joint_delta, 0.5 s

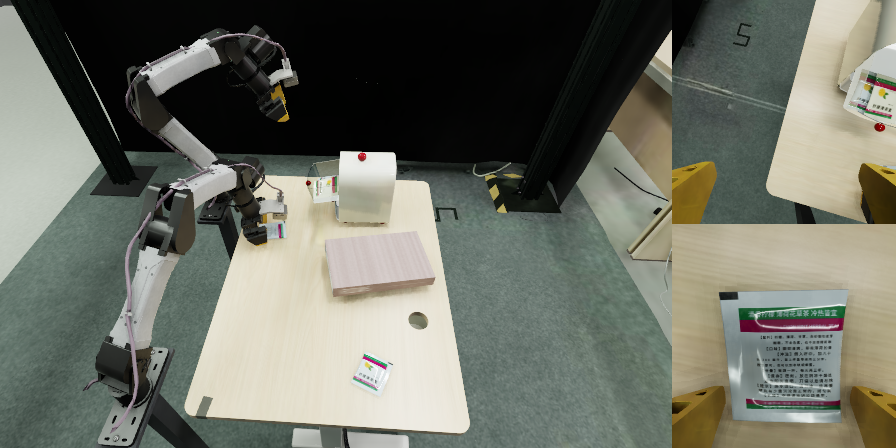R joints 74 146 126 -63 14 62, 175 180 13, 25 5 -97, 20 -98 0, 82. L joints 38 64 76 -71 13 20, 222 437 275, 54 14 -83, 26 -97 0, 93. Camera 444 -575 836, -5 69 -72, 100 6 0

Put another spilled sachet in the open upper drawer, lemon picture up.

R500500500500500500487 L500500500500500500501
